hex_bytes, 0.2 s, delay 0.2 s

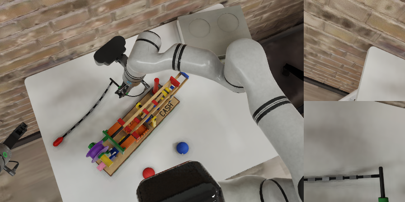R -88 905 290, -23 97 1, 68 15 71, 13. L -375 815 148, -8 82 57, 73 -34 59, 20. Camera 990, 0 96 27, 100 0 0

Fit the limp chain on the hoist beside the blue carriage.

82F6C37118E280981EFFF800800800800800800AED
